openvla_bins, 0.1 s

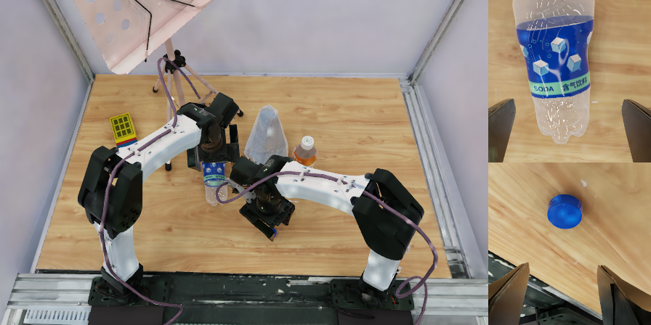R 83 172 936, -2 52 85, 64 -65 41, 52. L -79 2 994, 1 20 98, 99 -10 1, 86. Camera 960, -1 -50 -86

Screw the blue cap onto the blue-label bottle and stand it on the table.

126 128 129 129 127 127 153 127 128 128 127 127 128 255
